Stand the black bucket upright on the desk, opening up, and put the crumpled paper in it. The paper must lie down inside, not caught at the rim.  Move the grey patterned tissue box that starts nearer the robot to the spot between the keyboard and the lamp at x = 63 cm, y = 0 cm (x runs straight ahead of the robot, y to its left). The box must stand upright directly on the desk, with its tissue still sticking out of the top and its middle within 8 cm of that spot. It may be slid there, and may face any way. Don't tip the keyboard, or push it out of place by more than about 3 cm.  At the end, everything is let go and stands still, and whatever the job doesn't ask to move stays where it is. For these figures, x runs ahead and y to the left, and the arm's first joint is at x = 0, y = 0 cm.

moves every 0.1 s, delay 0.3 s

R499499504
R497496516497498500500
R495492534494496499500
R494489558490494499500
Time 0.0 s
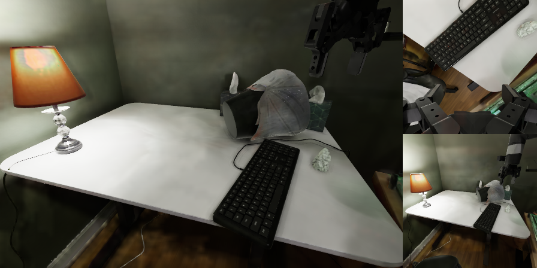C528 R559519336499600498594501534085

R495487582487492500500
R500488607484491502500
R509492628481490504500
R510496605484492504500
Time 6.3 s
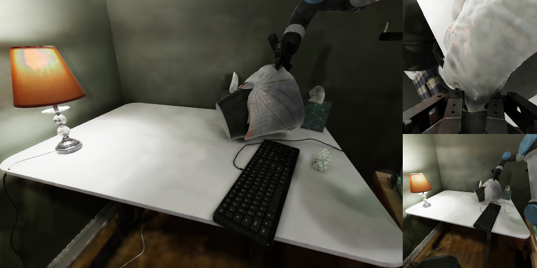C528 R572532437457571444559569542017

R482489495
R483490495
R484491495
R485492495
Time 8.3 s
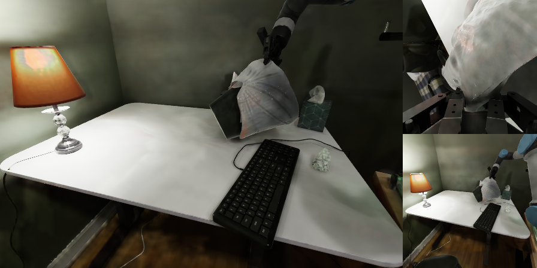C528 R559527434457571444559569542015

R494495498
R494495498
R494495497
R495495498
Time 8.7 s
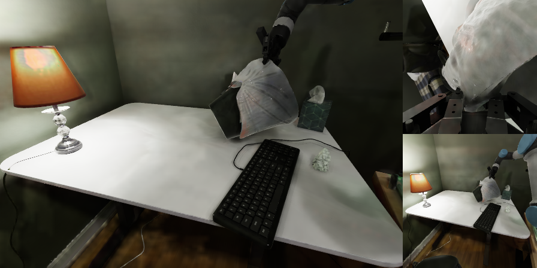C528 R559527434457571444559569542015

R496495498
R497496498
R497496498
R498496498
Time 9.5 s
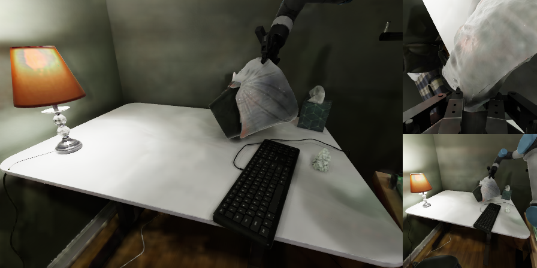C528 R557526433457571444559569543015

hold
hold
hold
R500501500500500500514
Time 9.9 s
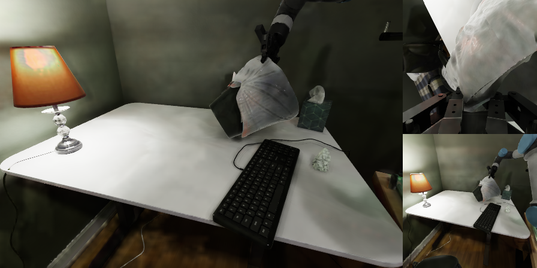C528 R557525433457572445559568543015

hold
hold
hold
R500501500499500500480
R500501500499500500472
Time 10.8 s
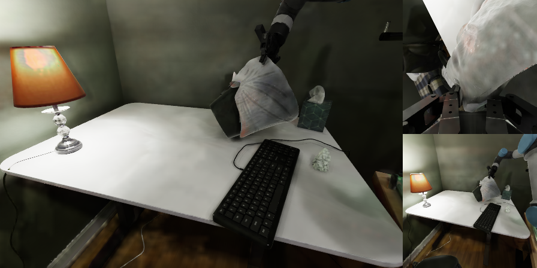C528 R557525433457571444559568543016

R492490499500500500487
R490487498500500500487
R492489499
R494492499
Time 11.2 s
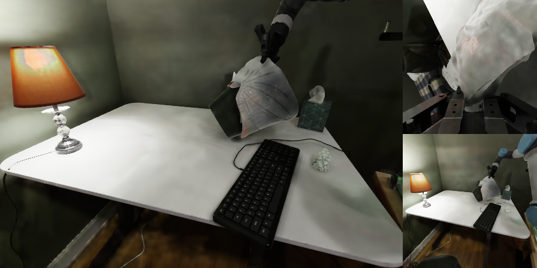C528 R556524433457571444559569543013

R496495500
R498498500
hold
hold
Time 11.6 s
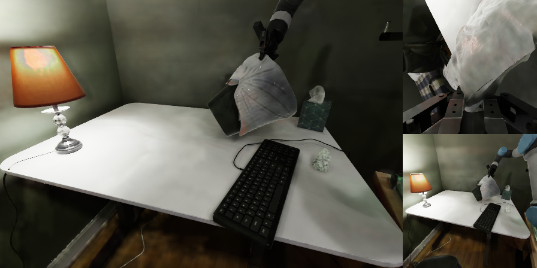C528 R555522432457571444559569543013

hold
R492497496502495497490
R472490484509483491490
R447479468518468483490
R423465454528454476490
R408452446536446473490
R425458457530456479490
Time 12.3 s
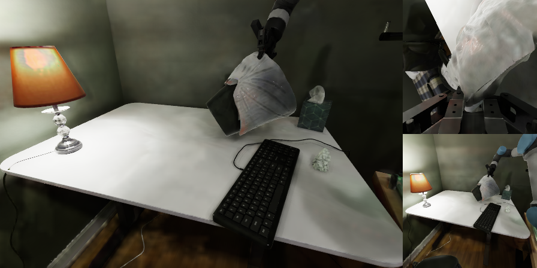C528 R551520430465575444558564550013

R428453459530459481490
R443459467525468486490
R460469477518478491490
R474480485512486494490
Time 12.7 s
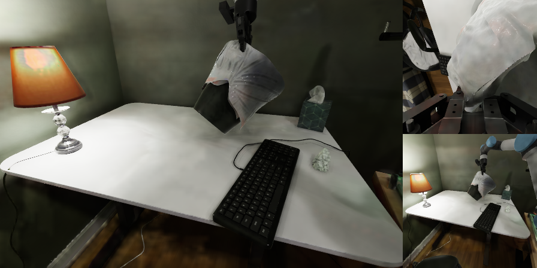C528 R531511419502591459541537583013

R486489493507493497490
R494494497504496499490
R498497499
R500498500
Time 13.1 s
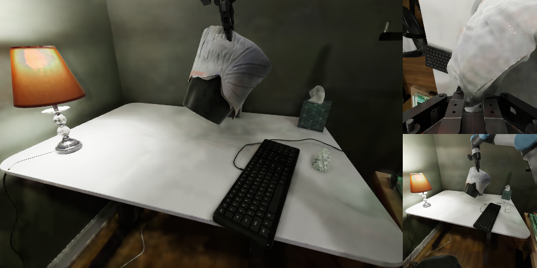C528 R522504413515595474527522594013

R500498500
hold
hold
hold
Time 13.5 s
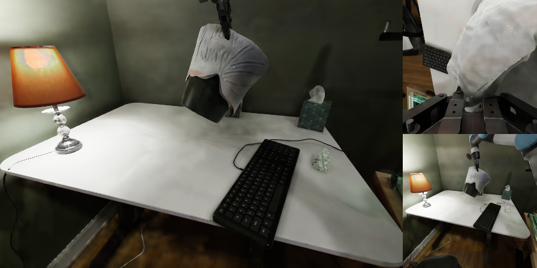C528 R521503413516596476526520595013

R495504497500498498490
R476515490503492494490
R449530479508484488490
R418546464513474482490
R389560445520465478490
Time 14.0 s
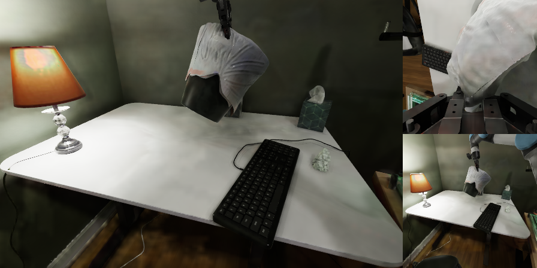C528 R520503412517596477525519595013

R405550452517470482490
R391555437521466482490
R419540451516475487490
R407544435519471487490
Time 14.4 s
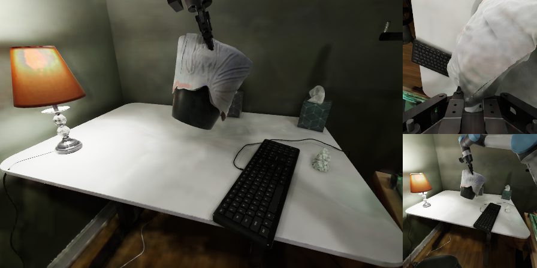C528 R501514403534594493505506600013

R402546423521470487490
R421537436517476490490
R424535432517476492490
R441528444514481494490
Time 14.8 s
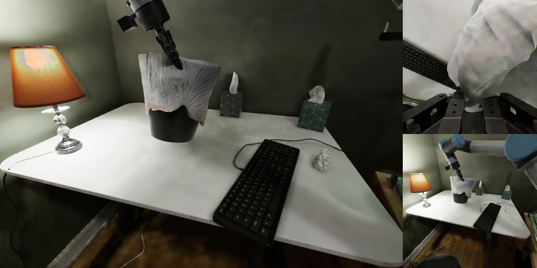C528 R479524389544588517481491598013

R458521460510487496490
R473514474506492498490
R485509486504496499490
R492506494
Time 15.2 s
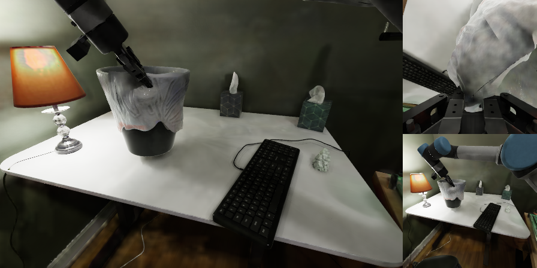C528 R462531374545582537462480590013

R495505498
R497505499
R498505500
R499503500
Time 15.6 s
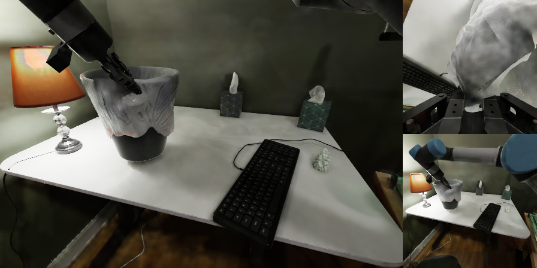C528 R459532371544580541459478588013

hold
hold
hold
hold
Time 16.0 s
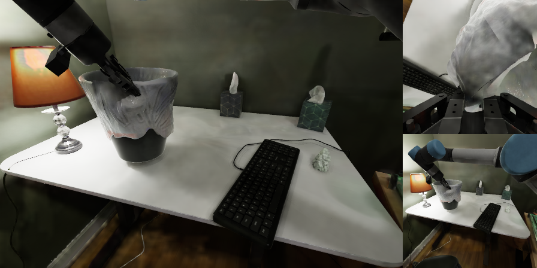C528 R458534370544580541458478588013

hold
R500505500500500499490
R498510500500500498490
R498514500
R498516500500500497490
R498515500
R499514499
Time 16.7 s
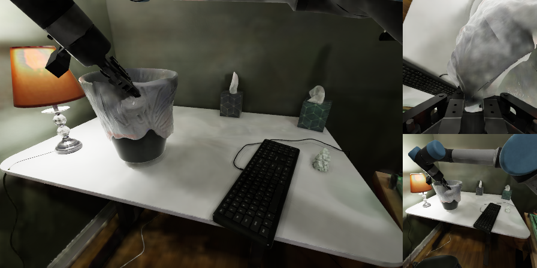C528 R458534370544580541458478588013

R499510499
R500507499
R500505499500500499537
R500504499500500499537
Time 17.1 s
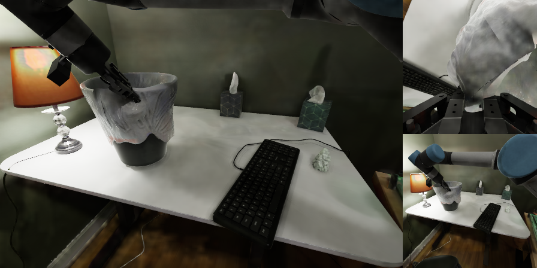C528 R458538371546579541458479588013

R501504499500500499537
R501504499500500499537
R499501498500500499527
R498499497500500500513
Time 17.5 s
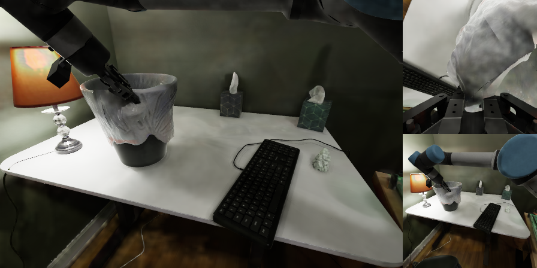C528 R457538371546579541458478588023

R496494495
R493489494
R492485492
R491483491
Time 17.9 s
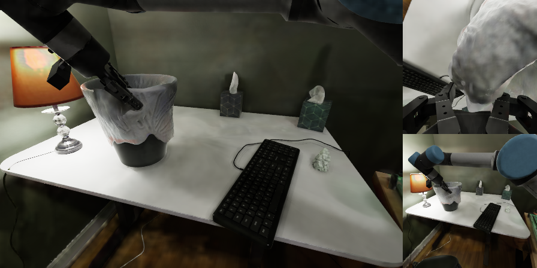C528 R457539370546578541458479588050

R490482491
R490482491
R491482491500499502500
R493482492500498503500
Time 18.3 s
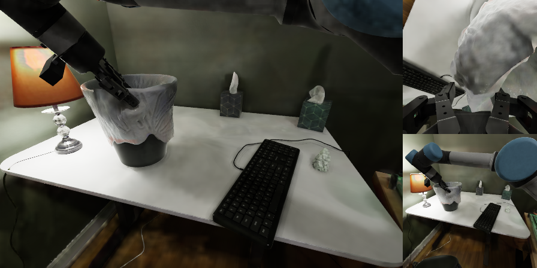C528 R455536368546578541458478588051

R499483494501495509511
R504484497501492514511
R509483499502490520517
R513482500503489523517
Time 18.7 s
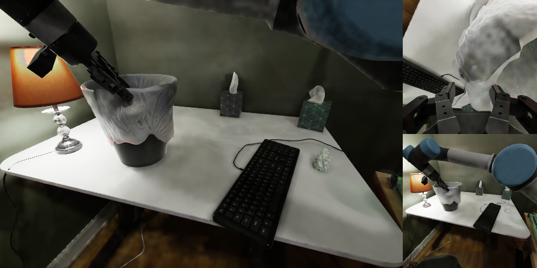C528 R453532367545579542457478588051

R516482502503488525513
R518482503503488526512
R518482503503487526513
R518482503503487526512
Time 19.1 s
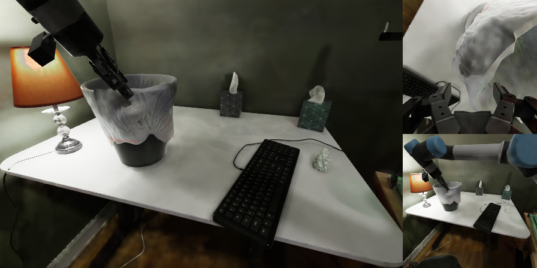C528 R455529366528584546454469584067

R518481503504487526513
R518481503504487526512
R516482503503489523506
R514484503503490520506
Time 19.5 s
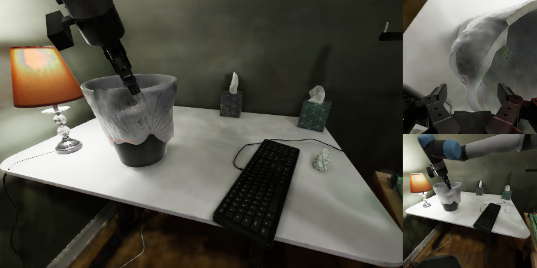C528 R458526367505587550454458578079

R511487502502493514500
R508490502501496509500
R505493502501498505500
R503494501501499503500
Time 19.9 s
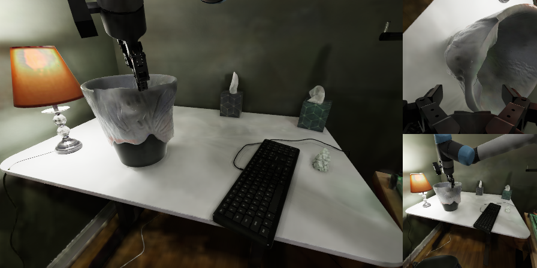C528 R461524367487585552455448573085

R502495501
R502495501
R502496501
R502497501
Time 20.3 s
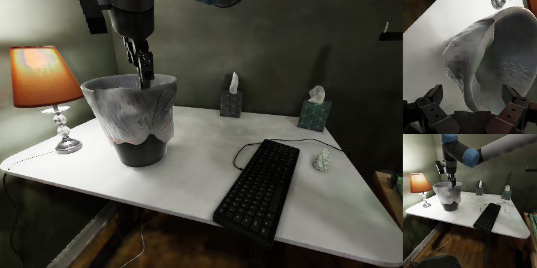C528 R462522367481583552456445571085

R501498501
hold
hold
hold
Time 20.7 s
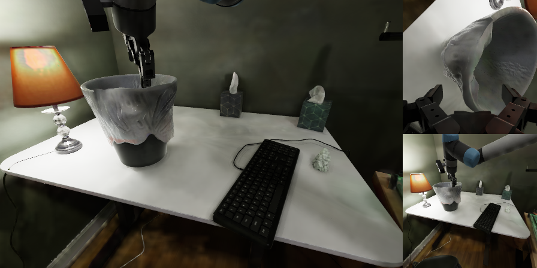C528 R463521368480583552456444571085

hold
R503502503
R512507513499499497500
R528514527498499494500
R548523544497498490500
R571532559495497487500
R593541570493496484500
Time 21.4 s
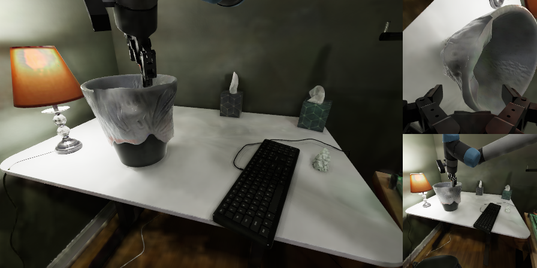C528 R464522369480583552456445571085

R579534557494496487500
R594540559493496486500
R611546558491495485500
R592538545492496488500
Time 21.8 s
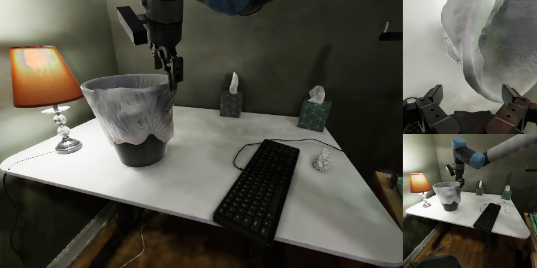C528 R481530384489587548448454572085

R611544545490494487500
R626550540487493487500
R603541529489494490500
R619547523487494490500
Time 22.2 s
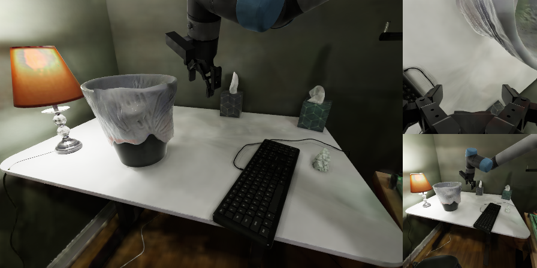C528 R502538395496590543442463573085

R629551513485493491500
R604541507488494494500
R615546498486493495500
R618549486485493496500
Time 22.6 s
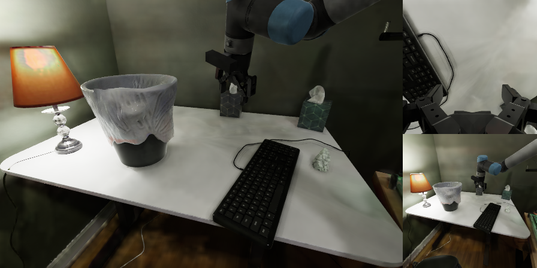C528 R529549404503594533435477572085

R593539486488494497500
R597542476486494499500
R595543467486493500500
R595545459486493502500
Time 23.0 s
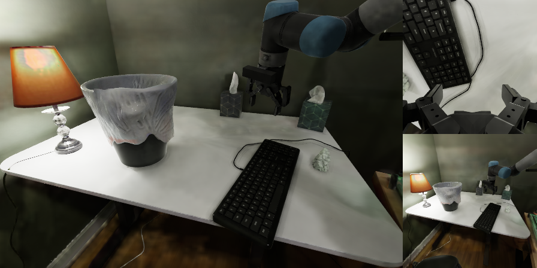C528 R557560404507597522430489571085

R590545453486493504500
R578541451488493505500
R563536453490494505500
R548529459492495505500
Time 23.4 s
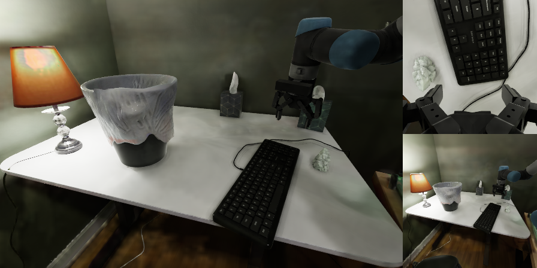C528 R583572396506599510426498567085

R533521469494497504500
R520514479496498503500
R511508488
R505504493
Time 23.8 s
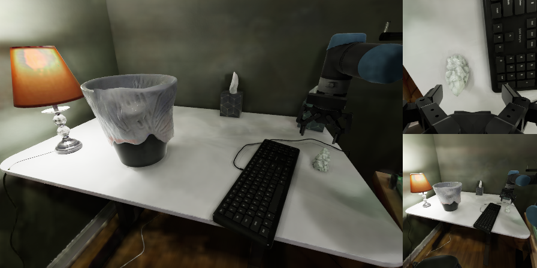C528 R598580386502600502423500563085

R502502497
R501501498
hold
hold
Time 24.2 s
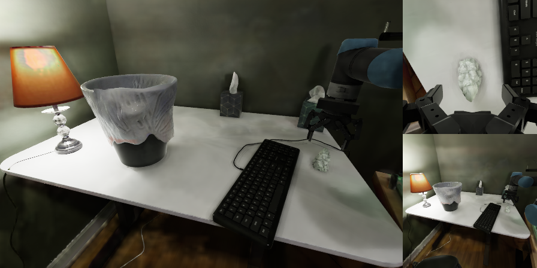C528 R601581383500600500422500563085

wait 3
R500505500
R501511500
R502516500500501500500
R502519499
R502521499
R502522500
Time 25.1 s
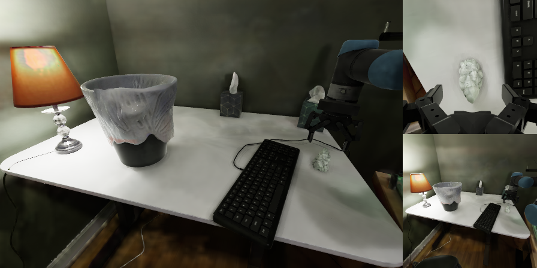C528 R601583382500600500422500563085

R501522500
R501523500
R500522500
R500522500
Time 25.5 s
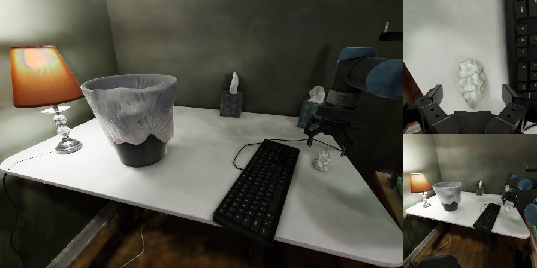C528 R601588382500600500423500563085

R500517500
R500514501500501500460
R500513501500501500460
R500509501500501500460
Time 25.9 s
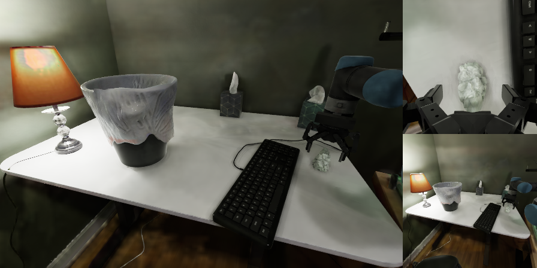C528 R602592382500600500423500563085

R500507500
R500504500500500500460
R500503500500500500460
R500502500500500500460
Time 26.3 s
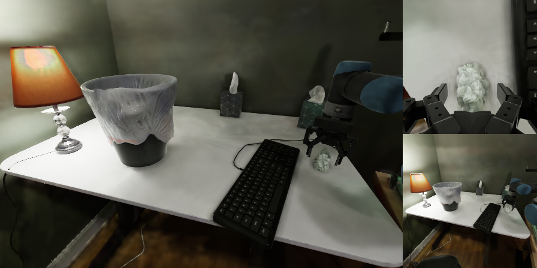C528 R602595382500600500423500564057

R500501501500500500460
R500495500500500500464
R500489500500500500463
R500484500500500500463
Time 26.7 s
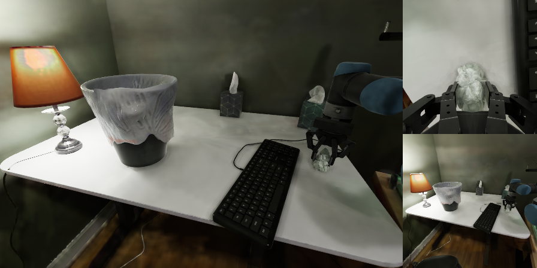C528 R602596382500600500423500564037

R500479501
R500476502
R500475503
R500480503
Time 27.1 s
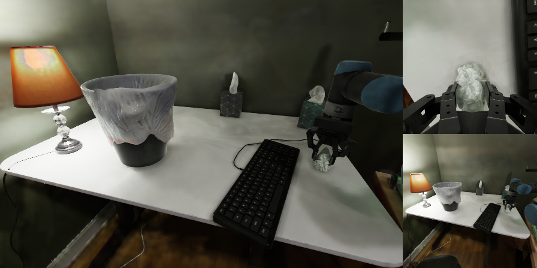C528 R601594382500600499423500564037

R500485503
R500490503
R500493503
R500495503
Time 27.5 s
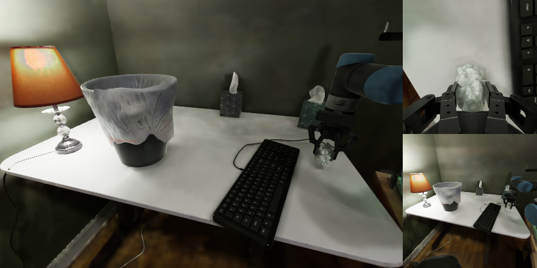C528 R601589382500600499423500564037

R500496502
R500497502
R500498502
hold
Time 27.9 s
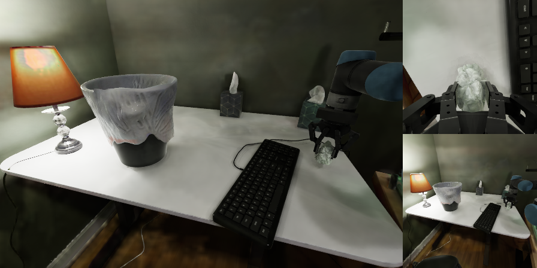C528 R601588382500600499423500564037

hold
hold
hold
hold
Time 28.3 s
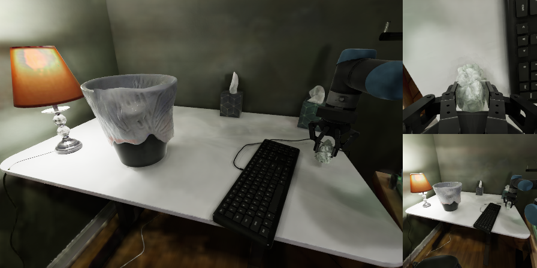C528 R602587382500600500423500564037

R498499502
R493495510501497500490
R483488523502494500490
R470478537503491500490
R455468551504487500490
R437458563505484500490
R418448569505480500490
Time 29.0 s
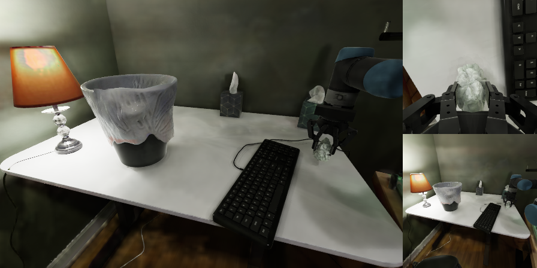C528 R599585386500600501421499562037

R398438571506477500490
R415450554505482500490
R401444549505480500490
R386437542506479501490
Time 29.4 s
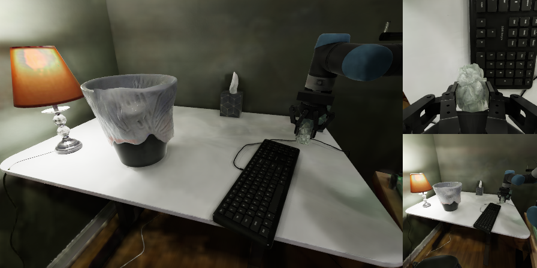C528 R584575402499600505414497550037

R406449530505483501490
R387440524505481501490
R373433514506479502490
R396446507505483501490
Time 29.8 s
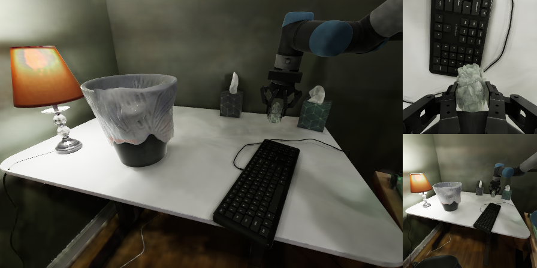C528 R560560414497599510406494535037

R381438497505481502490
R372434485505479502490
R397447484504483502490
R389442473504482502490
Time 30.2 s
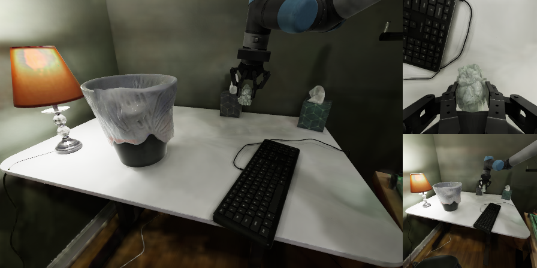C528 R533546418494599514402491520037

R387440462504482503490
R411453467503486502490
R409451459504485502490
R413453454503485502490
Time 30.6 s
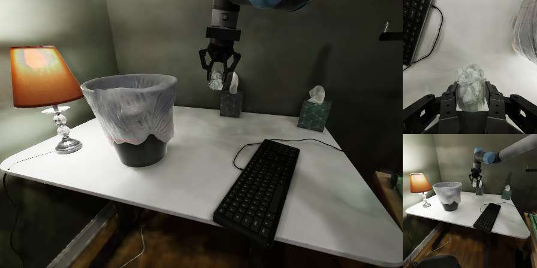C528 R506531414490598517401489504037

R417454450503485502490
R427459452503487502490
R445469461502490502490
R464481473501494501490
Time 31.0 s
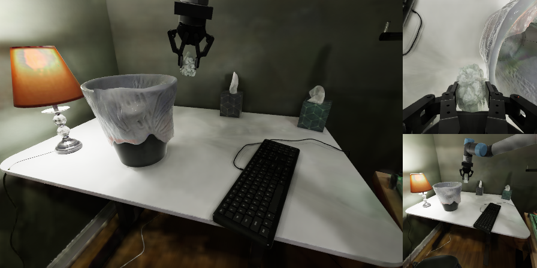C528 R484519404485597518401487491037

R479490484501496501490
R489497491
R495500495
R497502497
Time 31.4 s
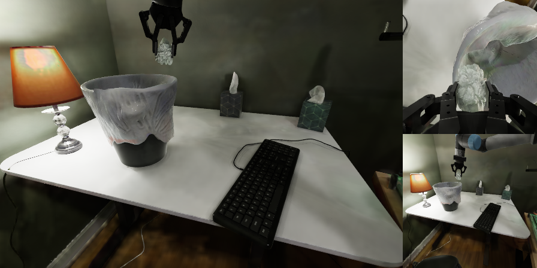C528 R472511395482597519402485484037

R498502499
R499502499
R499502500
hold
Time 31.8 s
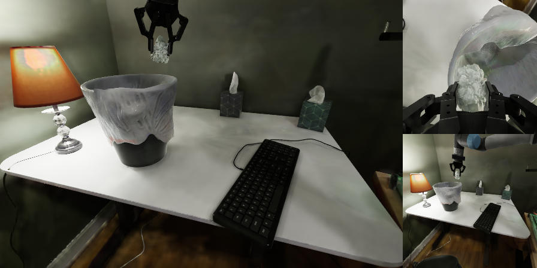C528 R471510394482596519403485483037

hold
hold
hold
hold
